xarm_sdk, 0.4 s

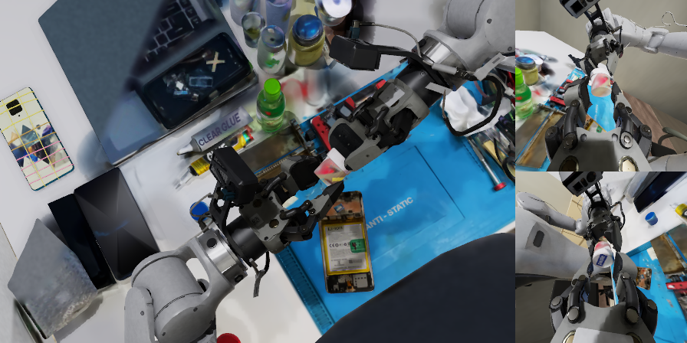R 320 -140 218, -24 94 -26, 62 -6 -78, 36. L 311 -106 210, 15 -99 8, -87 -9 48, 35. Camera 214 47 953, 19 -11 -98, -49 -87 0
right.set_servo_cartesian([320.3, -140.1, 218.4, -108.5, -34.2, 24.8])
right.set_gripper_position(253)
left.set_servo_cartesian([310.7, -106.1, 209.5, 80.8, -61.0, 16.6])
left.set_gripper_position(247)

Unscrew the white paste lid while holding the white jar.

right.set_servo_cartesian([319.2, -137.4, 217.6, -104.9, 0.5, 14.3])
right.set_gripper_position(0)
left.set_servo_cartesian([309.8, -107.4, 209.1, 80.9, -61.0, 16.4])
left.set_gripper_position(0)
